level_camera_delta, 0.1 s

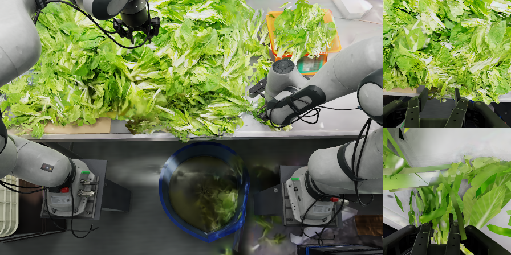R 340 1176 423, 12 98 -15, 80 -1 59, 28. L -166 817 565, 0 100 0, 100 0 5, 54. Camera 1193, 0 95 31, 100 0 0

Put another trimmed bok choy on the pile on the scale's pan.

R500503501499500500494 L500500500500500500499
